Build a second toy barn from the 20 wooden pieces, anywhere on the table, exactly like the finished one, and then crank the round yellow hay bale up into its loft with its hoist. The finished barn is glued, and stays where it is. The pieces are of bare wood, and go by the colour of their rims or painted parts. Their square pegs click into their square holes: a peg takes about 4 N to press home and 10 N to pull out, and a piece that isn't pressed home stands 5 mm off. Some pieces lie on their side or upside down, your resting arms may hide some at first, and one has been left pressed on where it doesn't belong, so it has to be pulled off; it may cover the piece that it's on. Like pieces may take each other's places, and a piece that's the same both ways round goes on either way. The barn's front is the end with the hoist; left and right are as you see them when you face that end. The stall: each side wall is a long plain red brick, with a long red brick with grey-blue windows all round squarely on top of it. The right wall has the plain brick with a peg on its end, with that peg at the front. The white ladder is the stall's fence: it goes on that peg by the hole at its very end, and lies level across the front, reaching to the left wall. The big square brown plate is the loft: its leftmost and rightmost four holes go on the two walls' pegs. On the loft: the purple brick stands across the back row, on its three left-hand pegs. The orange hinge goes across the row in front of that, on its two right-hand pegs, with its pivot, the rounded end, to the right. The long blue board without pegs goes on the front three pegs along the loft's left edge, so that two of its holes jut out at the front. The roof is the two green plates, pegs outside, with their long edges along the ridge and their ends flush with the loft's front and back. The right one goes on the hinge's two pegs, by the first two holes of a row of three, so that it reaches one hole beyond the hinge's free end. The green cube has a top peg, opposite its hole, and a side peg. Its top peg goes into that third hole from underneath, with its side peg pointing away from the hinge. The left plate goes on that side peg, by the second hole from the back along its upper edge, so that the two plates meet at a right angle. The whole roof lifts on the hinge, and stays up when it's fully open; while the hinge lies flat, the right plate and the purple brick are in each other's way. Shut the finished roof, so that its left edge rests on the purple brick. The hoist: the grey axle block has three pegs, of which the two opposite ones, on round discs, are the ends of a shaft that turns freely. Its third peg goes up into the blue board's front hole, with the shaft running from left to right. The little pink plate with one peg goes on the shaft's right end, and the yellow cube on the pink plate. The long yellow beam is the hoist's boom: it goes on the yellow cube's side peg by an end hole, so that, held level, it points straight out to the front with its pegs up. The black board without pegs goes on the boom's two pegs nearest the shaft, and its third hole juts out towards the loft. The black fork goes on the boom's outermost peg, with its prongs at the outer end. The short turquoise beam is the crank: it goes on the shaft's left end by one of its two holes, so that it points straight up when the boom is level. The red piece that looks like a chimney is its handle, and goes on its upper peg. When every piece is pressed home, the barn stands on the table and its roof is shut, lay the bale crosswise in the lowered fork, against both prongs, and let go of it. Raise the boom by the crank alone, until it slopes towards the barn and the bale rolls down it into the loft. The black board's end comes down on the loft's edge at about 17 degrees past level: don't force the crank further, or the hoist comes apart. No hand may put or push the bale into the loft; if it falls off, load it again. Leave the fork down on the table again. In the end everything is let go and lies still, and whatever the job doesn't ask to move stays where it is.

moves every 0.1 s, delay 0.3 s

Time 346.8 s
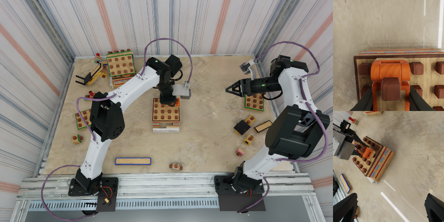C559 R567656368424560526563558551069 L509682368527596500498501400031

L500502500
L500502500
L500502500
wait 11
L500502499499499501490
L499503499
L499503499
L499502499
L499502499
L499502499
L499502499
L499502499
hold
hold
hold
L500502500
L501503501
L501502501
L501502501
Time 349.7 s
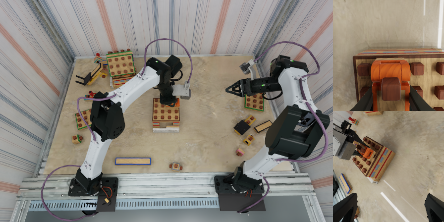C559 R567656368424560526563558551069 L509683368527596500498500400031

hold
L501498501
L501498501
L501498501
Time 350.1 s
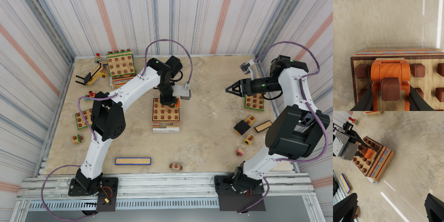C559 R567656368424560526563558551069 L509684368526596499499499400031

L501498501
L501498501
L501498501
L500498501
L501498501
L501498501
L501498501
L501498501
L501498501
L501498501
L500498501
L500498502
L500498501
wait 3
L497507499498500502490
L494515497497500504490
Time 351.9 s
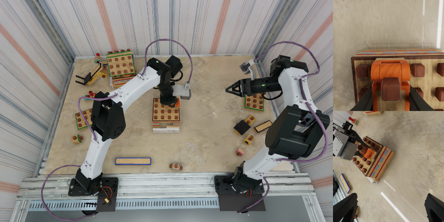C559 R567656368424560526563558551069 L510684368527596499499499400031

L490525494495500507490
L487533491493500510490
L483541488491500512490
L479549484489500515490
L472560479486499519490
L465571475483499523490
L465567475483499522490
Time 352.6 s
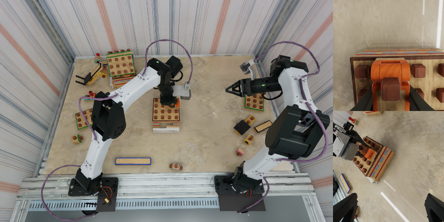C559 R567656368424560526563558551069 L509685368526597498499499400031

L465566475483499522490
L466565476484500521490
L466565475484500521490
L467565475484500521490
L467565475484500521490
L467564476484500521490
L467564476484500521490
L467565476484500521490
L467565475484500521490
L467564476484500521490
L467564476484500521490
L467564476484500521490
L500500500500500500490
hold
L498503498
L497504498
L497505499
L498501499500500501490
L499496500
L499496500
L499496500
L499497498
L499497498
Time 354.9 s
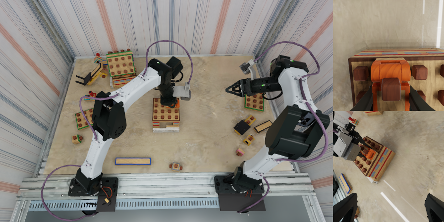C559 R567656368424560526563558551069 L509685368525597499499499400031

L498499497
L497502497
L497502497
L498502496
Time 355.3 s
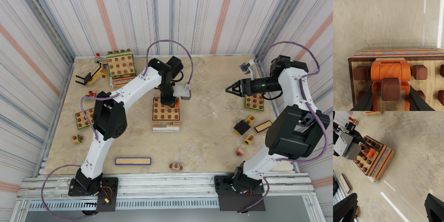C559 R567656368424560526563558551069 L509685369525597499499499400031

L498502496
L498502496
L498502497
L498502496
L498502496
L498502496
L498502497
L498502497
L498502497
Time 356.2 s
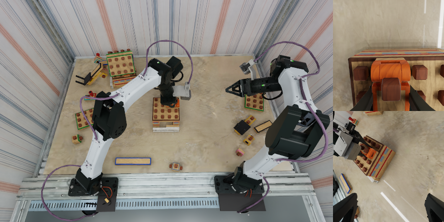C559 R567656368424560526563558551069 L509685369525597500499500400031

L498502497
L498502497
L498502497
L499502497
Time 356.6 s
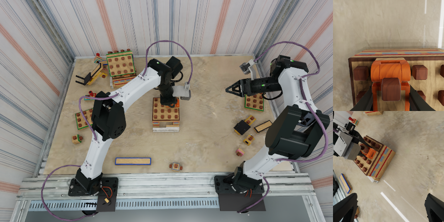C559 R567656368424560526563558551069 L509685369525597500499500400031

L499502497
L499502497
L498502498
L498502498
L498502498
L499502497
L499501498
L499501498
L499501498
L499501498
L498503498
L497505499499500502490
L497504499499500502514
L497504498499500502513
L497504499499500502512
L500503503
L500503503
L500503502
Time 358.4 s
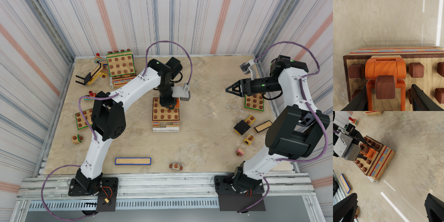C559 R567656368424560526563558551069 L508686367524597498499498400042

L494489499500500501500
L487475497498500503500
L476463488500500504500
L469453482502500504500
L465460476505500503500
L463460470506500502500
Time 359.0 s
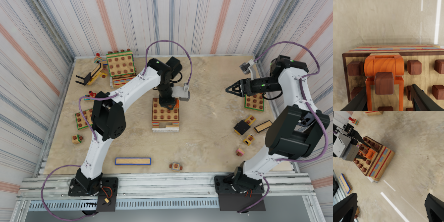C559 R567656368424560526563558551069 L506683365521598495499495400043

L468465472508500500500
L472474477508500499500
L475483480509500499500
L476488481509501499500
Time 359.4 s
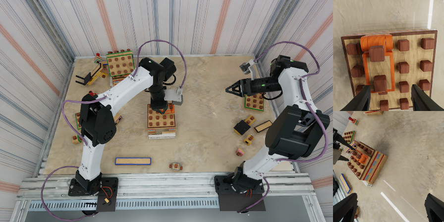C559 R567656368424560526563558551069 L494676354514599493500493400043

L488486494511501497500
L491487498512501496516
L489490496512501496516
L482495488511501497509
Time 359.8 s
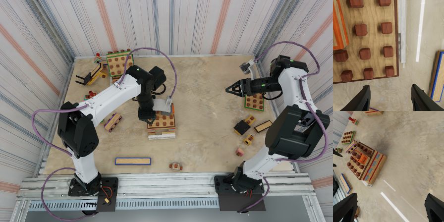C559 R567656368424560526563558551069 L483676341508599489500489401043

L490491496512501496500
L492492498513501495500
L490497497513501495500
L484503489512501497500
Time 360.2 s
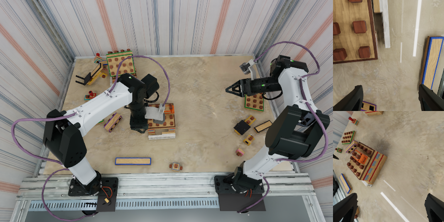C559 R567656368424560526563558551069 L475677333504599488501488401059

L492498497512501495500
L494499500513501495500
L492503499512501495500
L486509492512501497500
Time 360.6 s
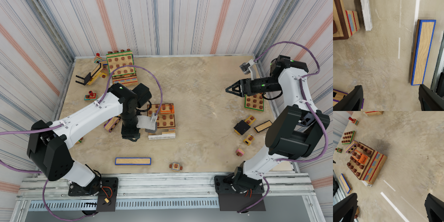C559 R567656368424560526563558551069 L467679325501599489500489401059

L493503499512501496500
L494504501512501495500
L493508500512501495500
L487513493511501496500
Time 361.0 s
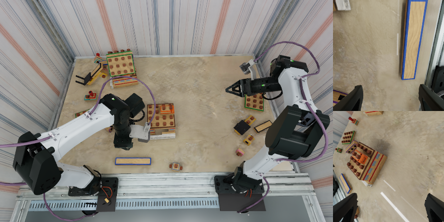C559 R567656368424560526563558551069 L460683317499599489500489401059

L493507500511501496500
L497506505512501495500
L499507507511501495500
L497509504511501496500
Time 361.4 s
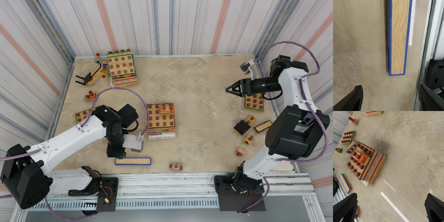C559 R567656368424560526563558551069 L453688310497599489500489401059

L499507506511501496500
L502504510511501495500
L505503512511500495500
L506502513510500495500
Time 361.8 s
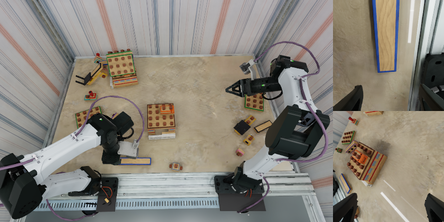C559 R567656368424560526563558551069 L448692305495599490499490401059

L506502513510500495500
L507501513510500494500
L506501513510500494500
L507501513510500494500
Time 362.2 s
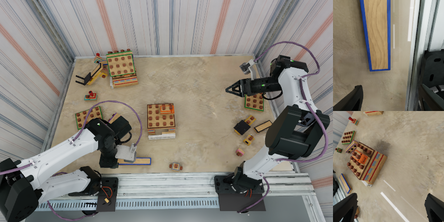C559 R567656368424560526563558551069 L446694303494599489499489401059

L508500515510501495500
L510499516510501495500
L511497518510500494500
L511497518510500494500
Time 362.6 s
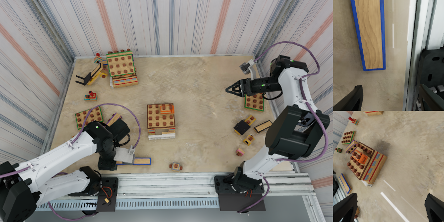C559 R567656368424560526563558551069 L445695301494599489499489401059

L511497518510500494500
L511497518510500494500
L510497516509500495500
L508498512507500496500
L505499508504500498500
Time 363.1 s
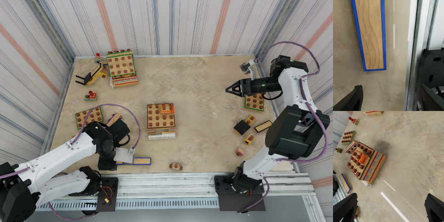C559 R567656368424560526563558551069 L446695303496600492499492400059

L503499505
L502499502
hold
hold
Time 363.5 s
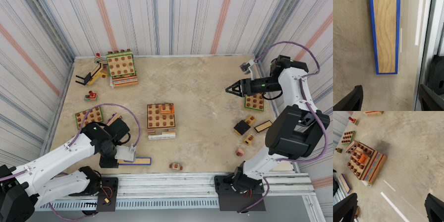C559 R567656368424560526563558551069 L447695305499600498499498400059

hold
L504508503501500498500
L508515506503500496500
L507516505502500497500
L504519502
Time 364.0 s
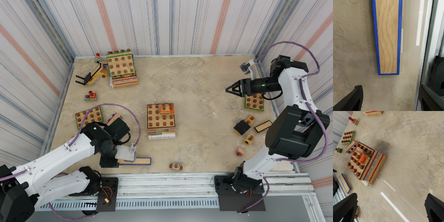C559 R567656368424560526563558551069 L448695306499600499498499400059

L503519501
L501519500
L500517499
L500514499
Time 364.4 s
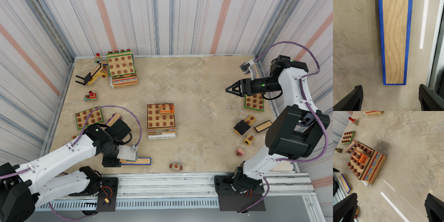C559 R567656368424560526563558551069 L449700308501600501498501400059

L499514498
L498511497
L497511496498500501500
L497511495497500502500
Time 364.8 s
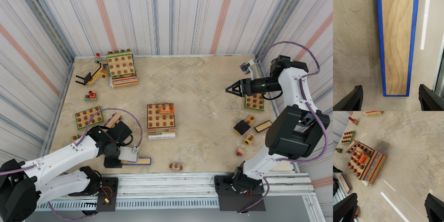C559 R567656368424560526563558551069 L449703308502600502498502400059

L496511494497500502500
L496509495
L497507495
L497505496
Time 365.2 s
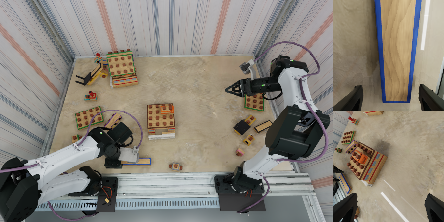C559 R567656368424560526563558551069 L449706307501600501498501400059

L497505496
L497505496
L497505495
L497504496498500501460
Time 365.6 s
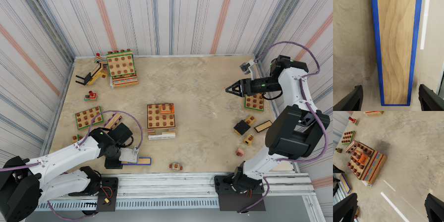C559 R567656368424560526563558551069 L449706307501600501498501400059

L498502497499500500460
L499501499499500500460
L500501499499499500470
L500501499499500500470
L500500499499500500470
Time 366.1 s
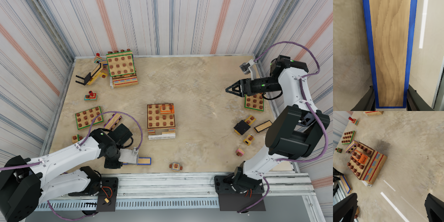C559 R567656368424560526563558551069 L448707307500600500498500400030

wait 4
L500488498499496501490
L501475497498491502490
L506473500499487501490
L512474505501485500490
L514481506501483500490
L514484505501482500490
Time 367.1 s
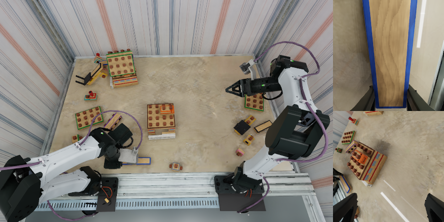C559 R567656368424560526563558551069 L449704306499600498503498400031

L520482507501478500490
L525480509502475500490
L530479509502472500490
L531480508502471500490
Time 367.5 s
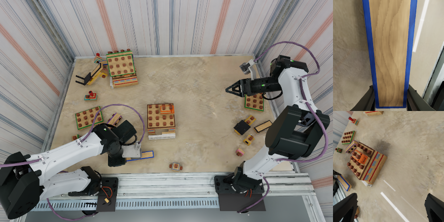C559 R567656368424560526563558551069 L453701308499600499518499402031

L531480506502470500490
L531481505502469500490
L531482503502468500490
L532483502502468500490
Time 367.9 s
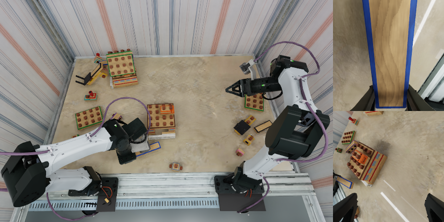C559 R567656368424560526563558551069 L463697310500600499540499408031

L532484500502468500490
L533484499502468500490
L534485498502468500490
L534486496501468500490
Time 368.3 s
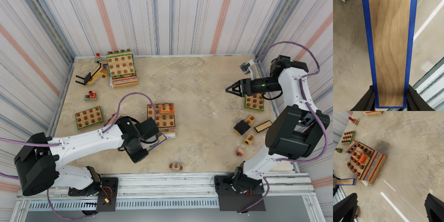C559 R567656368424560526563558551069 L474694310500600499563500422031

L534487494501468500490
L534488492501469500490
L534489489502469500490
L533490489502470500490
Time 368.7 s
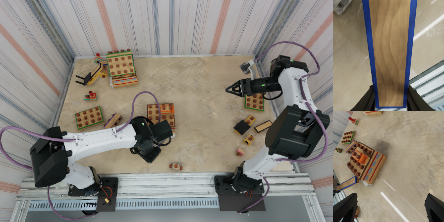C559 R567656368424560526563558551069 L485692308500600500582500442031

L523491492502476500490
L518491494502480500490
L515491495502484500490
L517491495502487500490
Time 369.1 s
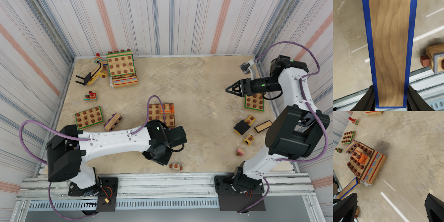C559 R567656368424560526563558551069 L496692304500600500593500464031

L516492496502489500490
L511495498502492500490
L507498499502495500490
L507499500502497500490
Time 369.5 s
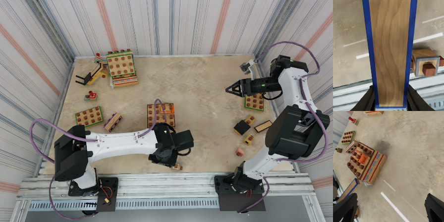C559 R567656368424560526563558551069 L501691302501600500597499476031

L506501501
L504503501502499500490
L504501502
L504500502
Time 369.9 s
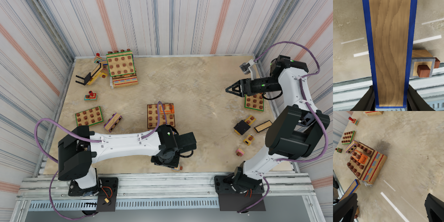C559 R567656368424560526563558551069 L501693301499600500598501479031

L504500501
L503501501
L503501501
L502500502
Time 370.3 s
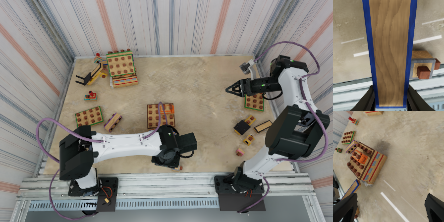C559 R567656368424560526563558551069 L502693301500600500598500480031

L501500503
L501499503
L500499503
L500499502
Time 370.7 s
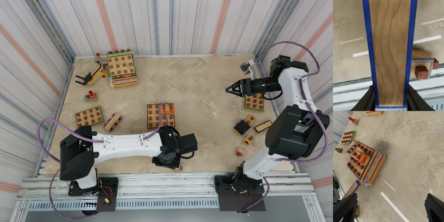C559 R567656368424560526563558551069 L502693301500600500598500480031

hold
hold
hold
hold
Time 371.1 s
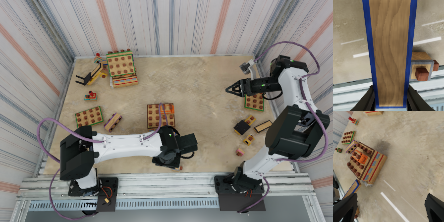C559 R567656368424560526563558551069 L502693302500600502598501480031

L510499498
L518499495499500500490
L519498496
L518496496
L513495497
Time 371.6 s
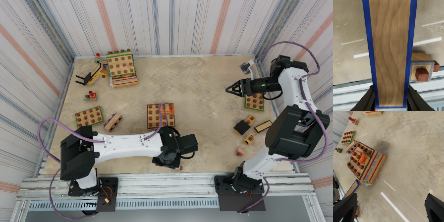C559 R567656368424560526563558551069 L504694301499600502598501480031

L512496497
L508497497
L505498497499500501490
L504499497
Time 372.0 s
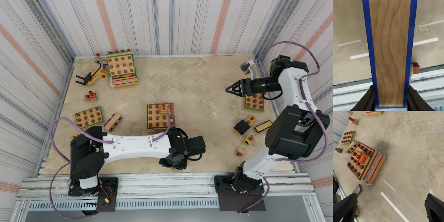C559 R567656368424560526563558551069 L510694301501600502598499480031

L503499497
L501501498
L499503499
L499502499
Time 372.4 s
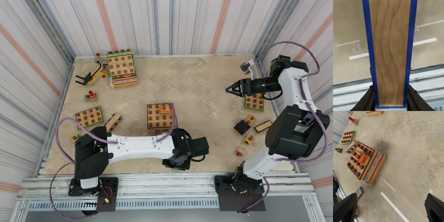C559 R567656368424560526563558551069 L512695300501600502598499480031

L499502499
L499502499
L499502499
L499502499
L499502499
L499502499
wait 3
L499502500498500500490
L499503500
L499503500
L499502499
hold
hold
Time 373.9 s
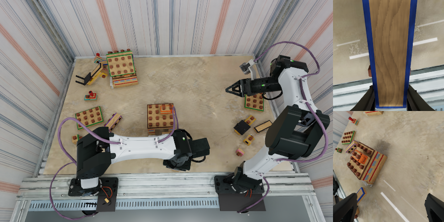C559 R567656368424560526563558551069 L512696300500600502598500480031

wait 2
L500501500
L499502501
L499502501
hold
